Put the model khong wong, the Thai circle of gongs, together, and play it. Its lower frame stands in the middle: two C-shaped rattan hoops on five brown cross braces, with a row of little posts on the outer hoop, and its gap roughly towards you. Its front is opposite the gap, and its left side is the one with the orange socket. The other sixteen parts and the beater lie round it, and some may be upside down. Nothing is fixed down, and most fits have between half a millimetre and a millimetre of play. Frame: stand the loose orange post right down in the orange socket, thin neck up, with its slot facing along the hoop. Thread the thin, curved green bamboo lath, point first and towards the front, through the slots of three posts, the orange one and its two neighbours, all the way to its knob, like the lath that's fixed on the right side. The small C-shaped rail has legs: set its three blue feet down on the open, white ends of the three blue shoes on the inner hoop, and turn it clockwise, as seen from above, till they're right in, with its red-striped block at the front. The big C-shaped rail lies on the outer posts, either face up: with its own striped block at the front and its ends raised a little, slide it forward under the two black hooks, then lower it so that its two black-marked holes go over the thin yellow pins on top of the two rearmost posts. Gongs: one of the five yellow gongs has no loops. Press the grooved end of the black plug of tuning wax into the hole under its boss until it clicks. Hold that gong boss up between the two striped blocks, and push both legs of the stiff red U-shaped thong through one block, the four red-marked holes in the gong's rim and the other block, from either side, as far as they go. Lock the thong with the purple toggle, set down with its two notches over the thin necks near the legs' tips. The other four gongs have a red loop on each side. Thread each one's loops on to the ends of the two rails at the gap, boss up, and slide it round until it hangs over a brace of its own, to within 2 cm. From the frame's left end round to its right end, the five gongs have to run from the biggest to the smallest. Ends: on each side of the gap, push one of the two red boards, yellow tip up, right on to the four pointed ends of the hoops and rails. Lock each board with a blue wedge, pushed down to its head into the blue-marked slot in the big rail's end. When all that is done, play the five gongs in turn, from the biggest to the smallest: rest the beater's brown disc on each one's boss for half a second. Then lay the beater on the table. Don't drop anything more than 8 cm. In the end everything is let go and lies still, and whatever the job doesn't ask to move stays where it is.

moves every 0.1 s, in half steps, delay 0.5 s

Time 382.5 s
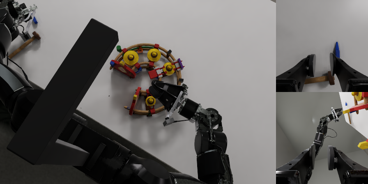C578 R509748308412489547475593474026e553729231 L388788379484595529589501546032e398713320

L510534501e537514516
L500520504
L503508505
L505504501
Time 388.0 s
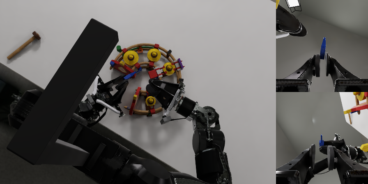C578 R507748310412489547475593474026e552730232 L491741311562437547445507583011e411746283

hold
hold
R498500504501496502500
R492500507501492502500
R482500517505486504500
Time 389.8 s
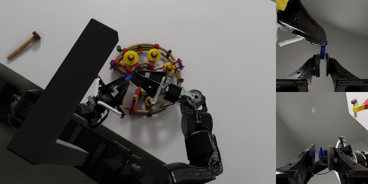C578 R494746317407484534474593474026e547733245 L491741311562437547444508583011e412747282

hold
hold
hold
hold
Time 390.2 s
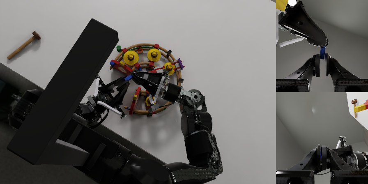C578 R494746317407484534474593475003e547733245 L491742311562438548444508583011e412747282

hold
hold
L500498500500500500523
L500498500500500500523
L500500500500500500516
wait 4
L493508495
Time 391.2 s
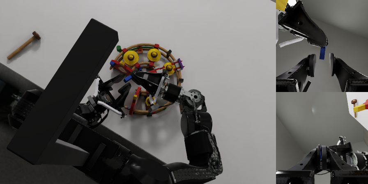C578 R494746317407484534474593474003e547733245 L491742311562438548444508583032e412747282

L485516490
L472532479
L461542469
L468522477511506510500
L480494489522512517500e462480506
L483478507541520527500e451468540
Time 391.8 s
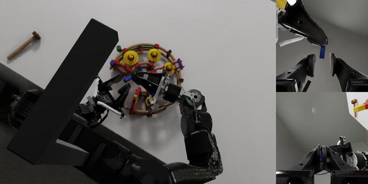C578 R494746317407484534474593474003e547733245 L490742310561437547444508583032e412747281

L486478520554522533500
L489484525562526538500
L491484528564528539500
L489488529564528539500
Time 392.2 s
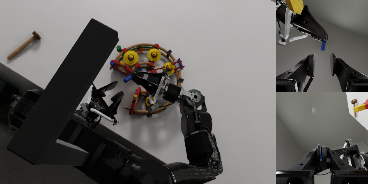C578 R494746317407484534474593474003e547733245 L485746305567437539448498585032e408744281

L489490529566528538500
L489492529563528537500
L489492529563528537500
L492494526558524531500
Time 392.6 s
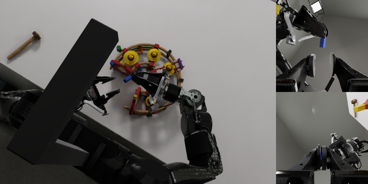C578 R494746317407484534474593474003e547733245 L484743308585448503469454583032e400736293

L492494526550520526500
L495496519538516522500
L497494518532512519500
L497496511521508513500
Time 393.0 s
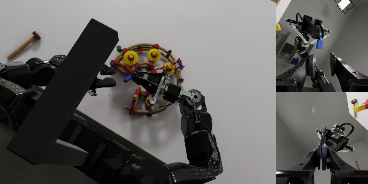C578 R494746317407484534474593474003e547733245 L482743312592479467502419558032e396725306

L498496508516506507500
L498500504506504503500
hold
hold
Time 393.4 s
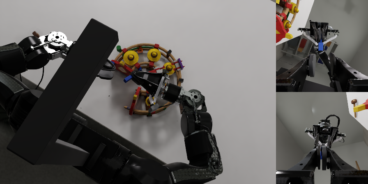C578 R494746317407484534474593474003e547733245 L481743315588505454522408532032e395718313

hold
hold
L507504492
L514506485
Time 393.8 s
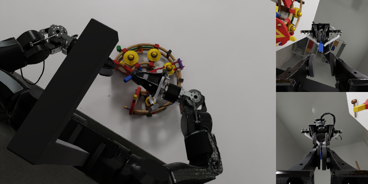C578 R494746317407484534474593474003e547733245 L481742316587510452525406525032e395716314

L527506475
L539506468
L542504469
L540502474
L528500481
L521500488
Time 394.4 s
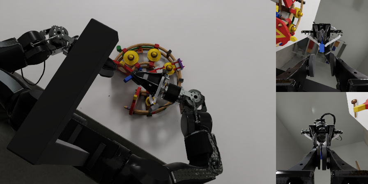C578 R494746317407484534474593474003e547733245 L483743315587512453526407524032e396717315

L510500494
L505498497
L502500499500500500468
L502500499500500500468
